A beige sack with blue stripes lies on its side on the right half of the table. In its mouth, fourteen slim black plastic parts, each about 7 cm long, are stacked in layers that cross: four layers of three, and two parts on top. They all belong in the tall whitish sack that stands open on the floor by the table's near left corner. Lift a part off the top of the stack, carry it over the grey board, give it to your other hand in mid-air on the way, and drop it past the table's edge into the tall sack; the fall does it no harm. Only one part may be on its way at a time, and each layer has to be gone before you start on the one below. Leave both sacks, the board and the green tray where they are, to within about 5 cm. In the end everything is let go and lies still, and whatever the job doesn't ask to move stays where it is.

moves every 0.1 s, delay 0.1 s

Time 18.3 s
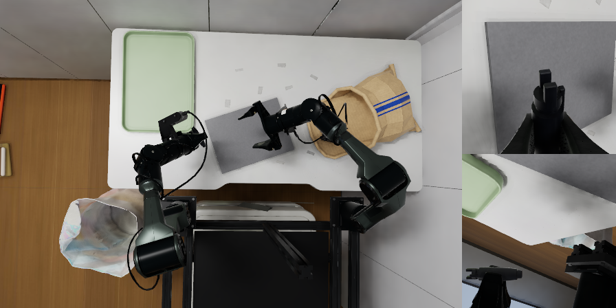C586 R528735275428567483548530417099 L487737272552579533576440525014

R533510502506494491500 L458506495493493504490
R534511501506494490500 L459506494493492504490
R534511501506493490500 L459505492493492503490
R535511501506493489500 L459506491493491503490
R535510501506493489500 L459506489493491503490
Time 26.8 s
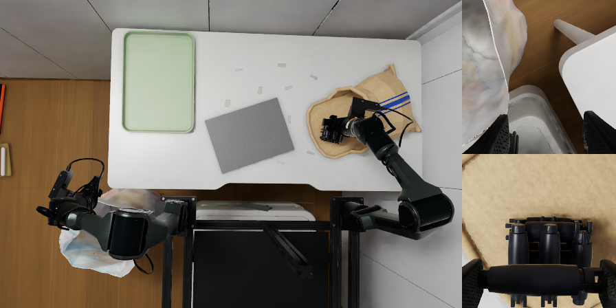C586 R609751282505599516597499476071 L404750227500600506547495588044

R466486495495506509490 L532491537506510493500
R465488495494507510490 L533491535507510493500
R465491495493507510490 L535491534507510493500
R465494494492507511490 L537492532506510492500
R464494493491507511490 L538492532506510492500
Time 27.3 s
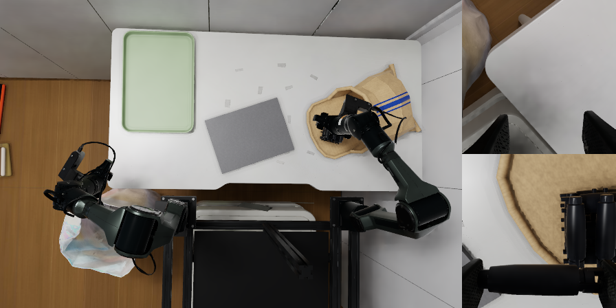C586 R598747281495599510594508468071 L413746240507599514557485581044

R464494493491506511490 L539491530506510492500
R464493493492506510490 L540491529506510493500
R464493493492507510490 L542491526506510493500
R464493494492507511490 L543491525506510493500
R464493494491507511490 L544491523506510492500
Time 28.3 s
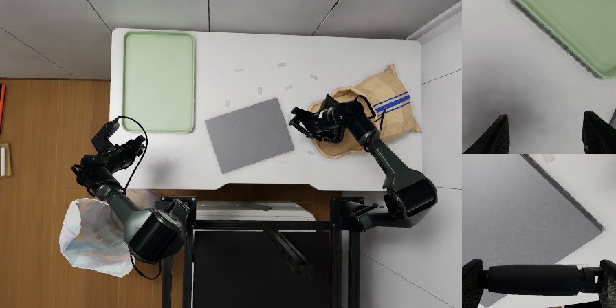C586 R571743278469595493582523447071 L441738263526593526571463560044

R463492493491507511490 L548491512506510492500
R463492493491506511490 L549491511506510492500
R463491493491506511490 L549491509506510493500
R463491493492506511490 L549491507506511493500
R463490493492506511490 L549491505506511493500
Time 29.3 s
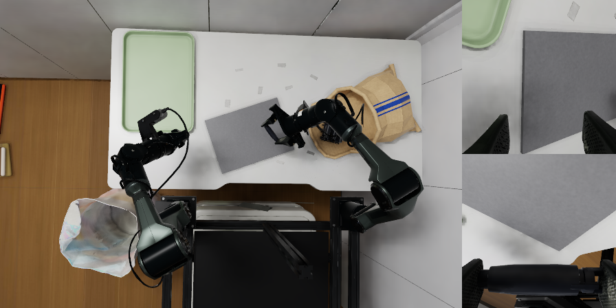C586 R544740274442580482562528426071 L479731272550581531576442529044

R462490497493508512490 L546492499505508495500
R463489498493508511490 L546493498505506495500
R463489497494507510490 L546493496504504496500
R463489497495506509490 L545493496503503497500
R463489497496504507490 L544496497501502497500
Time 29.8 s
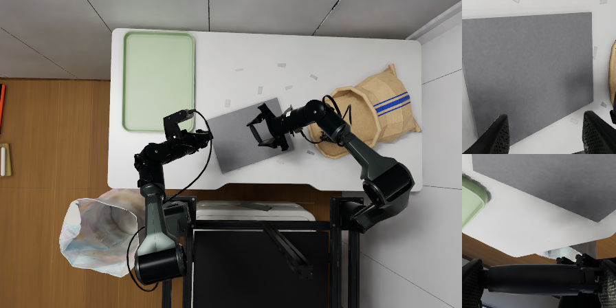C586 R532738273432571482551528419071 L496728272556576532576437518044

R465490498497503506490 L541500497
R474491498499502504490 L529502497
R479492498499502503490 L522507499
R481492499 L518511500
R482493499 L517514501
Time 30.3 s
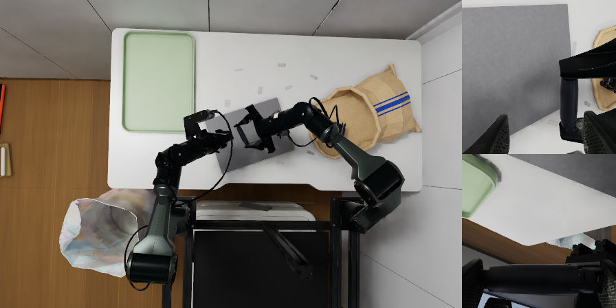C586 R522737272429568481548528417071 L509727272558575532575435515044

R484493499 L514513501
R487494499 L511511499
R488494499 L508510498
R490495500 L507511498
R491495500 L506511498
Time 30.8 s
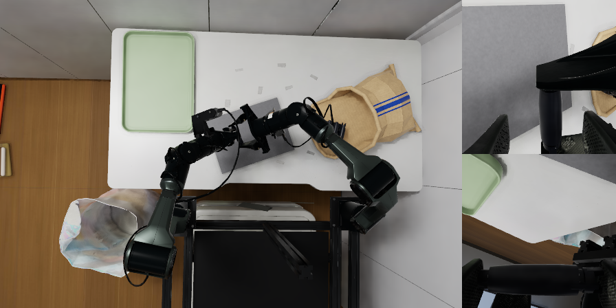C586 R517736272428567482547527416071 L514730274558575533574435517044

R491495499 L506511498
R491495499 L506511498
R493496499 L505509497
R494496500 L503507496
R496497500 L501506495
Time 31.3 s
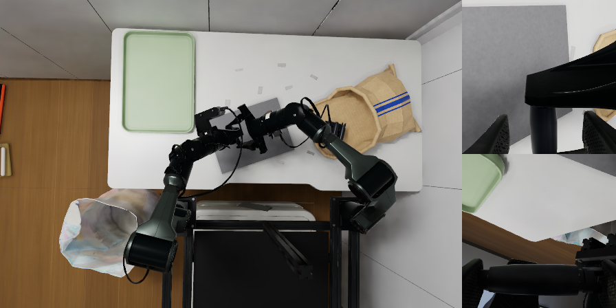C586 R515735272428567482546527416071 L516733275558575533574435517044

R496496500 L501505494
R496496500 L501505494
R496496500 L501505494
R497497500 L501504496
R498498500 L500502498
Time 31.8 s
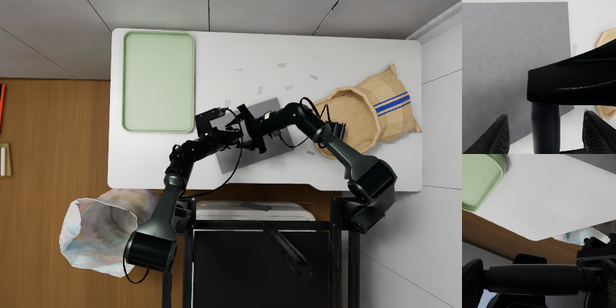C586 R515735272428567482546528416071 L516733274558575532574435517044

hold
hold
hold
hold
L500500499500500500460
L500500499500500500460
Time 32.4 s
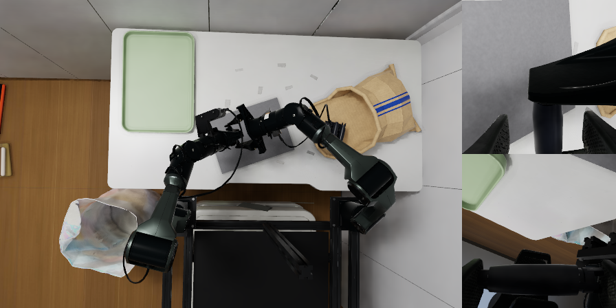C586 R515735272427566482547528416071 L516734274558575532575436517037

L500500500500500500472
L500500500500500500487
L500500500500500500488
L500499500501500500488
hold
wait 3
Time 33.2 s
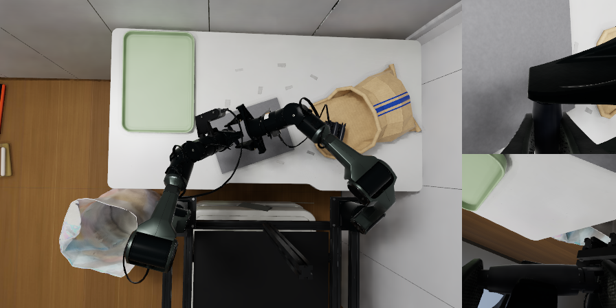C586 R514735272428567482547528416071 L516734274558575532574435517014

R502500501500500500530 L495499498
R504500502500500500530 L489499496
R508500503500500500524 L478500494
R513501504500500500505 L469499494
R519502504 L463500494499501500490
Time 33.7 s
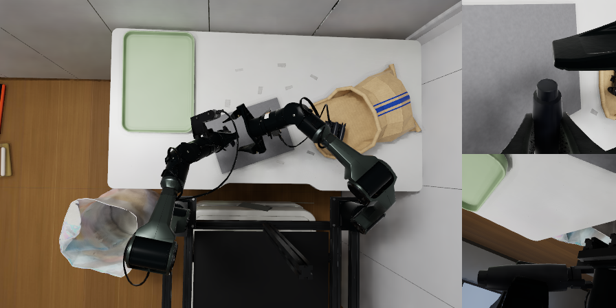C586 R515735272427567483546528416099 L511734273557575533575436517014

R524502503 L461501495498501500490
R526502501 L460503496497499501490
R527502500499499500500 L460504496497498502490
R527503499498501499500 L459505495496497503490
R527503498498502498500 L459506495494496503490
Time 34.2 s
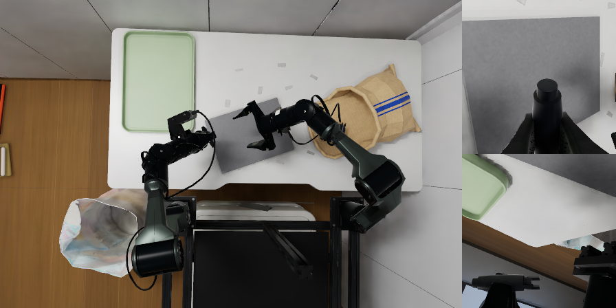C586 R524736275428567484545529416099 L494735273555577534575437521014

R527503498498503496500 L458506495493494503490
R528503498498504495500 L458505496493493504490
R529504499498505493500 L457504495493492504490
R530506499497507492500 L457504494493492504490
R530507500497508491500 L457504492492491504490
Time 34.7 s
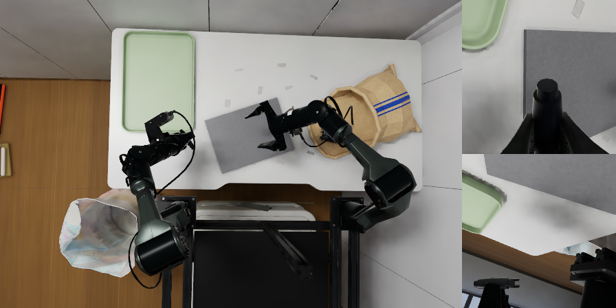C586 R533737275430570487542525412099 L477738271547582533576444532014

R530508501498508491500 L458505491492491504490
R530508501498508491500 L458505490492491504490
R530508501498508491500 L458505489492491504490
R530508501498508491500 L458505487492491504490
R531507501498508491500 L458505485492490504490
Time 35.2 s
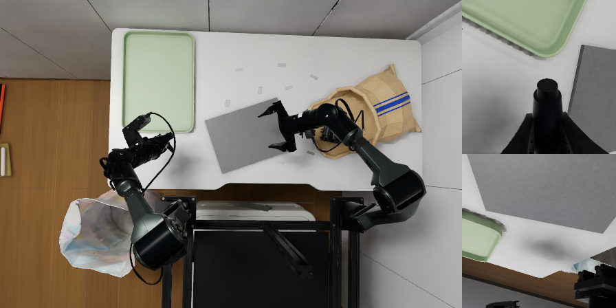C586 R544739276437577492534518408099 L460741268537588530575453546014

R531507500498508491500 L459505483492490504490
R531507500497508491500 L459506482492490504490
R530508500497508491500 L460506480492490504490
R530508500497508491500 L460506479492490504490
R531508500498508491500 L460505477493490504490
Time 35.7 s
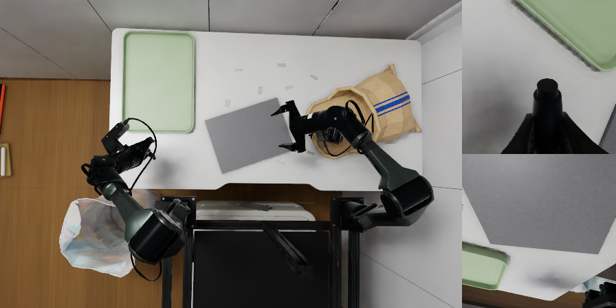C586 R555741277446584496524511404099 L442744260526593525571464561014

R531508500498508491500 L461505476493490504490
R531508499498508491500 L462506474493490505490
R531508499497508491500 L462506473492490505490
R531508499497508491500 L462506472492490506490
R531508499497508491500 L462506471493489506490
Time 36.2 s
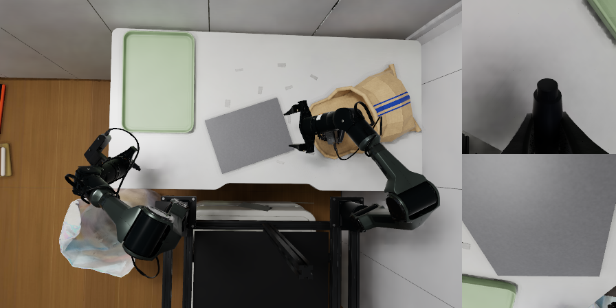C586 R564743278454589499515507401099 L430746251519596520565472570014

R531508499498508491500 L463506469493489506490
R531508499498508491500 L464506468493489506490
R531507499497508491500 L465505466493490506490
R531507498497508491500 L466505465493490506490
R531508498497508491500 L468505464492489506490
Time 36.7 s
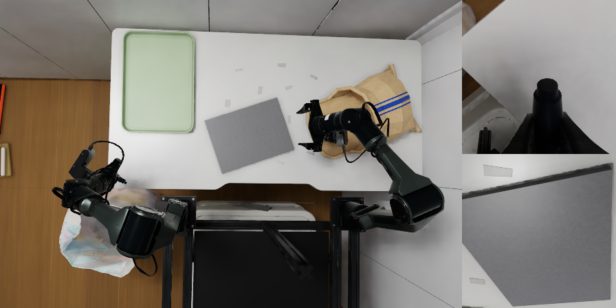C586 R575745279463593502504504400099 L418749239510599513558483580014

R531509497497508491500 L469505463492489506490
R531509496497508491500 L471505462492489506490
R531509496496508491500 L471505461493489506490
R531510497496508491500 L473505460493489507490
R531511496496508490500 L473505459493489507490
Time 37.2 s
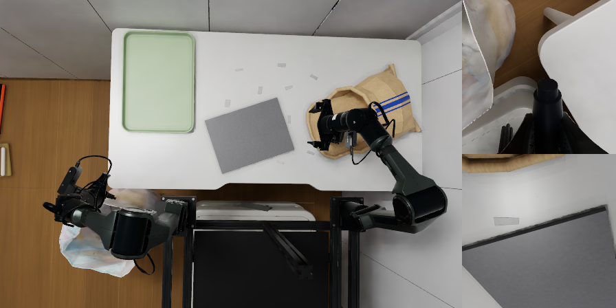C586 R585747280473596503493502400099 L408752225502600505547495588014

R530513495496508490500 L475504458493489507490
R530514494496508490500 L476504457492489506490
R530515495496507491500 L477504457493490506490
R530516496496506492500 L477504456493491506490
R528517496496505494500 L479503457494492505490
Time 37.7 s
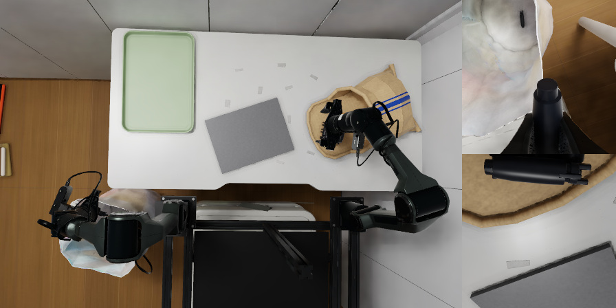C586 R595750281484599503482500402099 L400755209495600496536506593014

R525517495496503495500 L481502460495493505490
R519515495497502496500 L485501469497495504490
R515513495497501497500 L487501473498497503490
R513511495497500497500 L488501476498498502490
R512510494497500497500 L489501478498498502490
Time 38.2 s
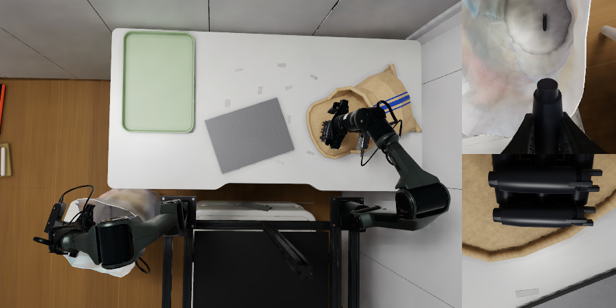C586 R601753281487599502477499403099 L395757196492599491529511595014

R511510494497500498500 L490500481498498502490
R510509494498499498500 L491499483
R509509493498499498500 L492499487
R508509493497499498500 L492499488
R508508494497499498500 L492499487
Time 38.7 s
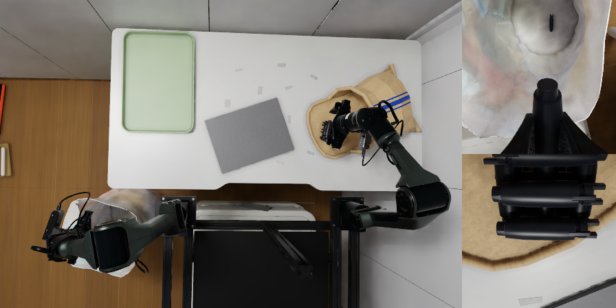C586 R603754281488599502476500403099 L394757192491599491528512595014

R508508494497499498500 L492499486
R508508495498499498500 L492499486
R508507495498498498500 L493499490
R507507494498498498500 L493499492
R506507493498498498500 L494498494
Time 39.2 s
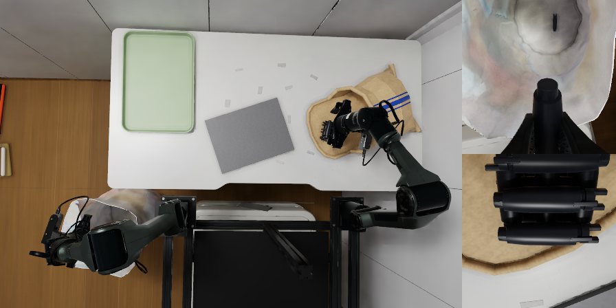C586 R604755281488599502476499403099 L393758189491599490528512595014

R506507493497499498500 L494498494
R506507493497499498500 L494498494
R505505495 L494498494
R503503496 L496499496
R501501498 L498499498
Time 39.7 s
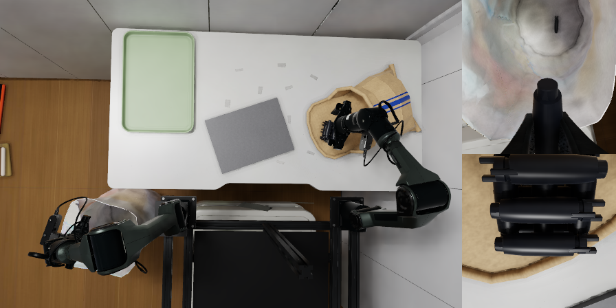C586 R605756280490599501477499403099 L392757188491599490528512595014

hold
hold
hold
hold
hold
R500504499 L500500500500500500532
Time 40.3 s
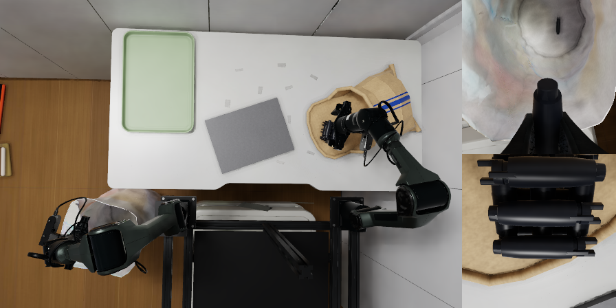C586 R605756280490599501477498403099 L391757187490599489527513595014

R500508499 L500500500500500500532
R499512499 L500500500500500500523
R499513501501499501500 L500500500500500500505
R499512501
R498510502
